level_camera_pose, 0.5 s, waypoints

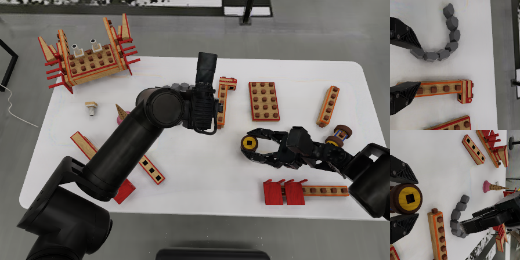R 162 662 235, -71 59 39, 36 -17 92, 51. L 31 647 359, 7 86 50, 99 0 -13, 57. Camera 740, 0 92 39, 100 0 0
R541666309429559539536483592051 L508662340507586550599500487057

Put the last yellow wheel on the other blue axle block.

R547666311450574545496446584010 L508662340507587550599500487057
